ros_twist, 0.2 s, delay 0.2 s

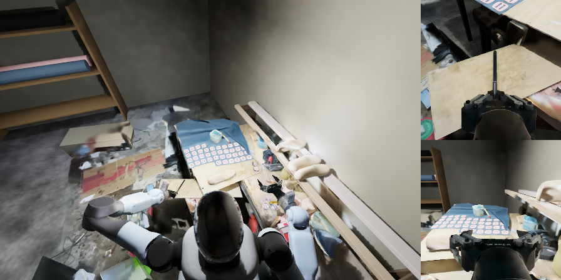R 419 -336 229, 93 24 -28, 25 -97 -2, 103. L 489 290 -59, 47 -25 -85, -46 -89 0, 10. Camera -120 16 1200, 68 -2 -74, -5 -100 -3

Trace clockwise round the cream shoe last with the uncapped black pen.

right_twist: {linear: {x: 0.004, y: 0.027, z: -0.008}, angular: {x: -0.02, y: -0.04, z: 0.05}}
right_gripper: {position: 0.064}
left_twist: {linear: {x: 0.003, y: -0.001, z: 0.030}, angular: {x: 0.00, y: 0.00, z: 0.00}}
left_gripper: {position: 0.000}
